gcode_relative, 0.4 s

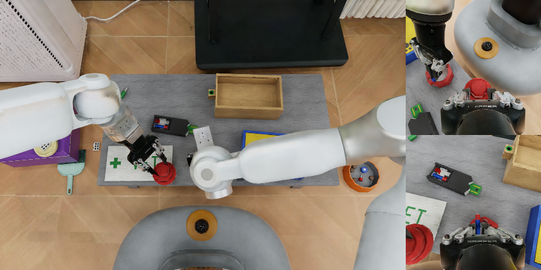R 403 0 341, 38 8 -92, 24 -97 2, 10. L 343 114 398, -30 -36 -88, -76 65 0, 36. Camera 155 -4 1198, 34 0 -94, -1 -100 0

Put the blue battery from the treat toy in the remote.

T1 G91 G1 X16.5 Y19.2 Z8.8 A-0.9 B-0.3 C9.5 S0.0
T2 G91 G1 X-28.5 Y19.1 Z2.7 A-0.4 B0.4 C-0.6 S0.0
